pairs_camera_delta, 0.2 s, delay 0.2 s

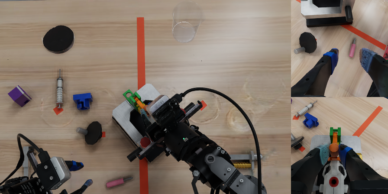R 2 25 718, -56 -48 67, 76 -62 19, 14. L -121 155 674, 72 -18 67, 52 78 -35, 30. Camera 816, 0 -30 -95

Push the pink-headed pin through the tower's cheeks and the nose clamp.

R: position x=+0 y=+0 z=+0 rotation rx=+0.0 ry=-0.1 rz=+0.0 grip=-14 | L: position x=+14 y=+21 z=+33 rotation rx=-2.5 ry=-10.1 rz=+13.0 grip=-1
